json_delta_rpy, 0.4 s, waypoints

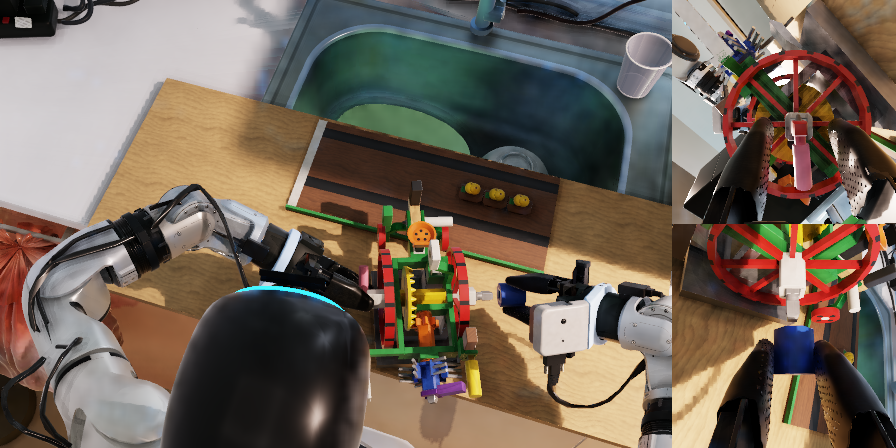R 260 -195 93, 31 77 -55, 75 16 65, 25. L 233 -26 91, -19 -92 -33, 65 13 -75, 38. Camera -90 -50 860, 47 8 -88, 16 -99 0

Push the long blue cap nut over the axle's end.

{"right": {"position": {"x": -1.1, "y": 4.2, "z": 0.4}, "rotation": {"roll": 0.1, "pitch": 0.5, "yaw": 0.2}, "grip": 0.00}, "left": {"position": {"x": -1.3, "y": -12.2, "z": -0.6}, "rotation": {"roll": 0.0, "pitch": 0.9, "yaw": -0.1}, "grip": 0.49}}
